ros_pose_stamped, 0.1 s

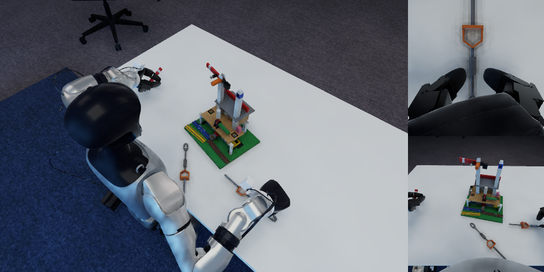R 233 -284 44, 6 30 -95, 100 -5 4, 23, tips -13 68 129, -13 99 126, -49 43 59. L 345 297 94, 61 -63 -48, 64 75 -18, 18, tips 6 69 125, 7 94 131, 46 40 57. Camera -106 -358 794, 43 39 -81, 67 -74 0
right_pose: {position: {x: 0.2330, y: -0.2836, z: 0.0442}, orientation: {x: -0.713, y: -0.684, z: -0.128, w: 0.091}}
right_gripper: {position: 0.0234}
right_thumb: {thumb_x: -0.0126, thumb_y: 0.0680, thumb_z: 0.1286}
right_index: {index_x: -0.0130, index_y: 0.0994, index_z: 0.1258}
right_middle: {middle_x: -0.0491, middle_y: 0.0430, middle_z: 0.0594}
left_pose: {position: {x: 0.3446, y: 0.2968, z: 0.0941}, orientation: {x: 0.255, y: 0.822, z: -0.246, w: 0.445}}
left_gripper: {position: 0.0180}
left_thumb: {thumb_x: 0.0061, thumb_y: 0.0687, thumb_z: 0.1253}
left_index: {index_x: 0.0074, index_y: 0.0941, index_z: 0.1314}
left_middle: {middle_x: 0.0457, middle_y: 0.0400, middle_z: 0.0574}

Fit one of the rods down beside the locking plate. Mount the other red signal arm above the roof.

right_pose: {position: {x: 0.2292, y: -0.2931, z: 0.0399}, orientation: {x: -0.721, y: -0.676, z: -0.116, w: 0.099}}
right_gripper: {position: 0.0291}
right_thumb: {thumb_x: -0.0125, thumb_y: 0.0685, thumb_z: 0.1285}
right_index: {index_x: -0.0129, index_y: 0.0991, index_z: 0.1258}
left_pose: {position: {x: 0.3336, y: 0.3323, z: 0.0763}, orientation: {x: 0.231, y: 0.866, z: -0.170, w: 0.409}}
left_gripper: {position: 0.0238}
left_thumb: {thumb_x: 0.0059, thumb_y: 0.0695, thumb_z: 0.1250}
